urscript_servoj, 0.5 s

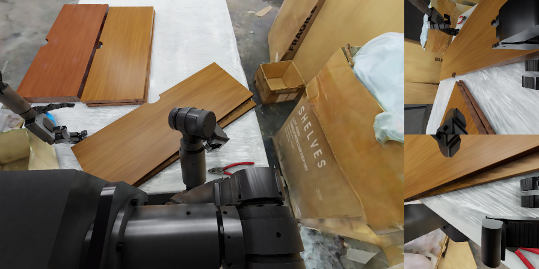R joints -93 121 -128 132 97 119 39, 321 -310 94, -13 67 -73, 22 74 63, 121, tips -60 -29 152, -100 -165 147, -76 -187 143, -6 -90 62. L joints -28 78 -136 81 -138 -70 20, 433 223 108, 61 -76 -22, -56 -21 -80, 122, tips -61 51 146, -92 187 128, -71 214 121, -11 105 32. Camera 27 -297 758, 44 -4 -90, -4 -100 2
servoj([-1.6316, 2.1175, -2.2256, 2.2990, 1.6881, 2.0842, 0.6809]) # right
rq_move(6) # right
set_thumb([-0.060, -0.029, 0.152]) # right
set_index([-0.100, -0.165, 0.147]) # right
set_middle([-0.076, -0.187, 0.143]) # right
set_ring([-0.006, -0.090, 0.062]) # right
servoj([-0.4922, 1.3657, -2.3762, 1.4128, -2.4029, -1.2139, 0.3503]) # left
rq_move(14) # left
set_thumb([-0.061, 0.051, 0.146]) # left
set_index([-0.092, 0.187, 0.128]) # left
set_middle([-0.071, 0.214, 0.121]) # left
set_ring([-0.011, 0.105, 0.032]) # left

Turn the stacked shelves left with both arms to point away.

servoj([-1.7015, 2.1370, -2.3626, 2.2318, 1.6011, 2.0925, 0.7848]) # right
rq_move(0) # right
set_thumb([-0.061, -0.029, 0.152]) # right
set_middle([-0.076, -0.186, 0.143]) # right
set_ring([-0.006, -0.089, 0.062]) # right
servoj([-0.5072, 1.3416, -2.3739, 1.4605, -2.3876, -1.1997, 0.3503]) # left
rq_move(10) # left
set_index([-0.091, 0.186, 0.128]) # left
set_middle([-0.070, 0.213, 0.122]) # left
